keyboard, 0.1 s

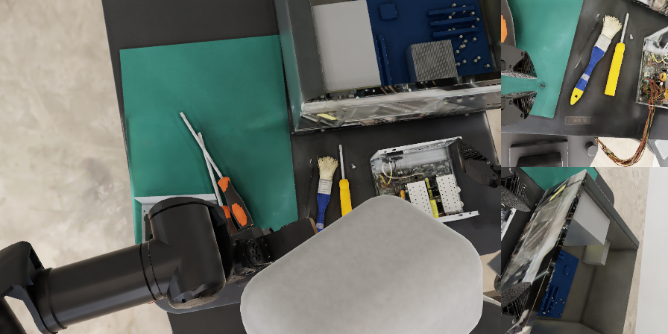R 342 905 229, -45 60 66, 83 2 55, 92. L 46 1112 47, 35 93 13, 33 0 -94, 16. Camera 1157, 0 99 17, 100 0 0

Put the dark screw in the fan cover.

-
